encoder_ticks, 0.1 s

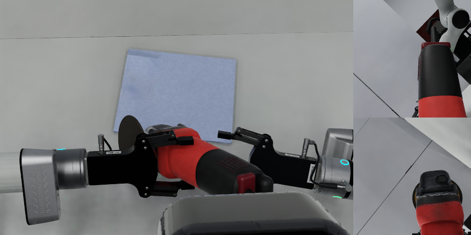R joints 15 118 -77 -46 -72 -93 203, 303 -25 237, 19 98 4, -75 17 -64, 63. L joints -38 -83 165 53 164 -76 -170, 288 33 257, 5 -100 -5, -70 0 -72, 60. Camera -22 52 922, 50 -1 -87, -3 -100 0
2221,3387,1173,1520,1225,990,4357,63,1619,1100,3929,2647,3914,1189,117,60

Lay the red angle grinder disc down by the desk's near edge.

2255,3363,1155,1491,1212,1001,4366,63,1619,1100,3929,2647,3914,1189,117,19
